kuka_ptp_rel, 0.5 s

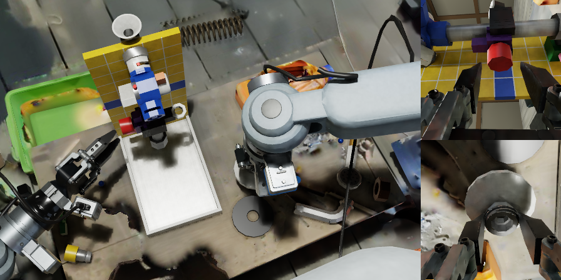R joints 16 37 -72 119 -27 6 -76, 361 -177 82, 13 -5 -99, 22 98 -2, 36. L joints 32 -32 38 -89 51 -23 -35, 478 60 170, 44 -90 2, 5 0 -100, 40. Camera 100 30 984, 35 -15 -92, -39 -92 0

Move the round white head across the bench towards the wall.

R: PTP_REL {A1 5.10, A2 10.17, A3 -4.30, A4 -3.60, A5 2.08, A6 6.91, A7 2.76}
R: GRIP(0.0)
L: GRIP(40.8)
